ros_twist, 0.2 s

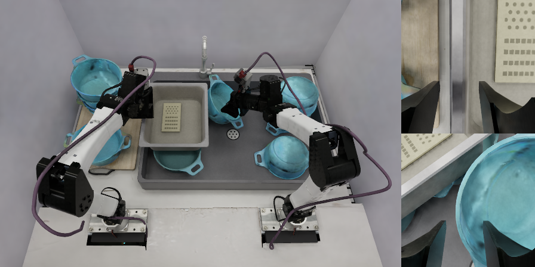R 387 -89 172, 46 79 -40, 80 -57 -19, 38. L 345 221 201, 65 0 -76, 0 -100 1, 42. Camera -190 30 975, 50 -2 -87, -1 -100 2

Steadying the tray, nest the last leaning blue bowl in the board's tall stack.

right_twist: {linear: {x: 0.030, y: 0.072, z: -0.083}, angular: {x: 0.00, y: 0.03, z: 0.01}}
right_gripper: {position: 0.039}
left_twist: {linear: {x: -0.001, y: 0.006, z: -0.059}, angular: {x: -0.02, y: -0.01, z: -0.02}}
left_gripper: {position: 0.042}
